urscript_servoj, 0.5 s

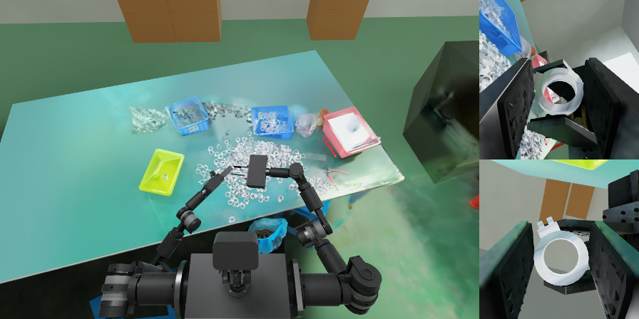R joints 156 -104 68 36 87 -59 -85, 553 31 240, 17 97 -15, -97 13 -22, 29. L joints -95 -98 131 -106 0 25 -65, 549 57 249, 75 -66 0, -25 -28 92, 28. Camera -115 -24 1338, 55 2 -83, 1 -100 -2
servoj([2.7144, -1.8112, 1.1907, 0.6224, 1.5256, -1.0293, -1.4777]) # right
rq_move(168) # right
servoj([-1.6524, -1.7105, 2.2874, -1.8561, 0.0051, 0.4335, -1.1308]) # left
rq_move(172) # left

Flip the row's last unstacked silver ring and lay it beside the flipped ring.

servoj([2.7151, -1.8109, 1.1901, 0.6219, 1.5254, -1.0319, -1.4762]) # right
rq_move(190) # right
servoj([-1.6524, -1.7105, 2.2874, -1.8560, 0.0043, 0.4338, -1.1309]) # left
rq_move(71) # left
